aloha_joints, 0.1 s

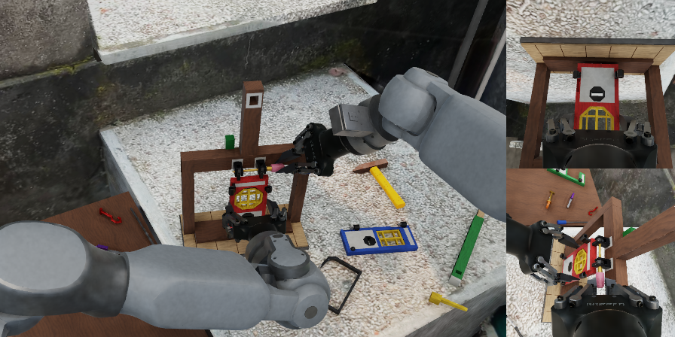R joints -123 -61 71 64 63 12 -49, 694 -137 202, 37 55 -75, 85 12 51, 14. L joints 152 90 -95 -81 55 20 78, 681 -86 118, 91 11 -39, -12 99 -1, 70. Camera 2 3 869, 71 -10 -69, -7 -100 7
[2.645, 1.567, -1.658, -1.408, 0.955, 0.349, 1.359, 0.69, -2.153, -1.069, 1.241, 1.109, 1.091, 0.204, -0.851, 0.13]

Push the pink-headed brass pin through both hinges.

[2.645, 1.567, -1.658, -1.408, 0.955, 0.349, 1.359, 0.28, -2.150, -1.070, 1.242, 1.116, 1.092, 0.199, -0.848, 0.00]
